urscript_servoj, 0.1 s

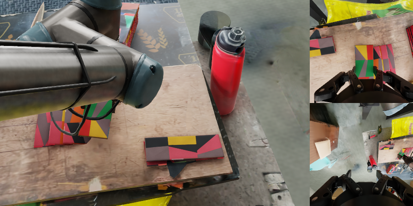R joints 44 -127 110 -95 -69 -41, 375 -368 415, 49 0 -87, 1 100 1, 87. L joints 55 -69 108 -125 -85 -30, 533 127 43, 0 12 -99, 8 99 12, 63. Camera 1 5 716, 63 -1 -78, -1 -100 0
servoj([0.7644, -2.2108, 1.9278, -1.6547, -1.2120, -0.7207]) # right
rq_move(1) # right
servoj([0.9682, -1.2034, 1.8807, -2.1806, -1.4774, -0.5267]) # left
rq_move(71) # left

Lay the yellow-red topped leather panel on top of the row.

servoj([1.0042, -1.1815, 1.8766, -2.1926, -1.4738, -0.6447]) # left
rq_move(102) # left
